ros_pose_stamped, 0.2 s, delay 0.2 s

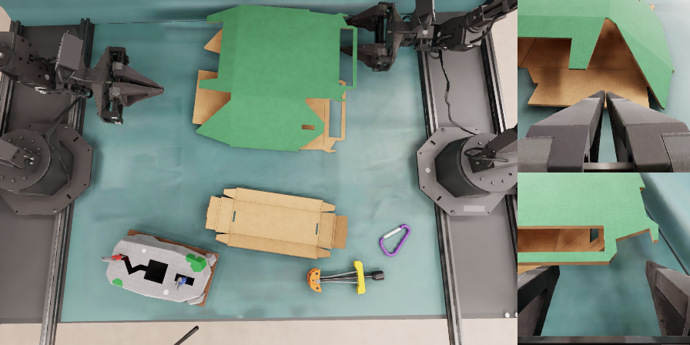R 313 -214 58, 9 99 -11, 100 -9 0, 61. L 157 217 91, -1 -99 -17, -100 1 0, 0. Camera -137 12 681, 19 -2 -98, 0 -100 2
right_pose: {position: {x: 0.3133, y: -0.2139, z: 0.0577}, orientation: {x: -0.550, y: -0.502, z: -0.494, w: 0.449}}
right_gripper: {position: 0.0613}
left_pose: {position: {x: 0.1566, y: 0.2165, z: 0.0913}, orientation: {x: 0.539, y: -0.542, z: 0.452, w: 0.458}}
left_gripper: {position: 0.0000}

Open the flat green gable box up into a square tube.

right_pose: {position: {x: 0.3144, y: -0.1871, z: 0.0778}, orientation: {x: -0.535, y: -0.492, z: -0.507, w: 0.463}}
right_gripper: {position: 0.0602}
left_pose: {position: {x: 0.1565, y: 0.2165, z: 0.0913}, orientation: {x: 0.539, y: -0.542, z: 0.452, w: 0.458}}
